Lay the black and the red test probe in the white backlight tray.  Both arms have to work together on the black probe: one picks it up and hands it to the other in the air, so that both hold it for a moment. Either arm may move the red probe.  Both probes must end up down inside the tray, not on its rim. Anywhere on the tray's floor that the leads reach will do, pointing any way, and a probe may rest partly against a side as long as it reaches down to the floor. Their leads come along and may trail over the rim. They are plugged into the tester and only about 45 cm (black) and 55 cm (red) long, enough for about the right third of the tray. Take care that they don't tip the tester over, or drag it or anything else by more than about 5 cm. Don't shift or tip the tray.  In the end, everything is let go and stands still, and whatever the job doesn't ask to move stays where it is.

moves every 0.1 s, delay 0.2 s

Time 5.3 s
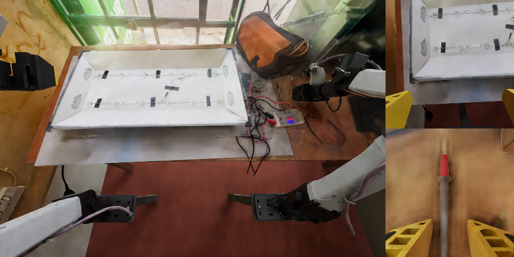C568 R616639347499588547600500503037 L414564303499588548600500502094

hold
R498500501500500500464
R498500501500500500464
R498500501500500500487
R498500500500500500494
R498500500500500500494
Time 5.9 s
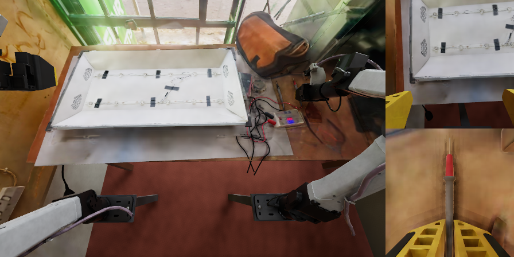C568 R616639347499588547600500503007 L414564303499588548600500502094

R499500500500500500494
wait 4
R499495501
R499490502
R500476504
R500463507
R501443509
R502424513506500497494
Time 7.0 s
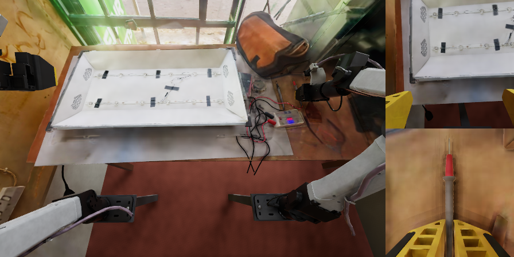C568 R615638345497591542600502503007 L414564303499588548600500502094

R485410515509494496494
R466406515511489496494
R442421512510480496494
R429436510509474497494
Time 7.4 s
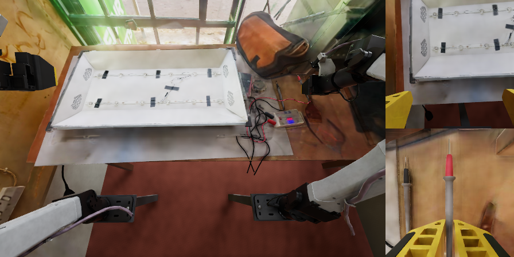C568 R610621345494592539600503507007 L414564303499588548600500502094

R422449506507470498494
R420453505507469499494
R419456505508469499494
R418458505509469500494
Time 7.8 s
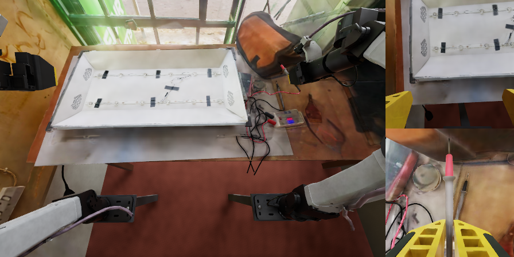C568 R585611345482592535593504536007 L414564303499588548600500502094

R417466506509469501494
R418475508508469501494
R421495514506469501494
R424514520503469501494
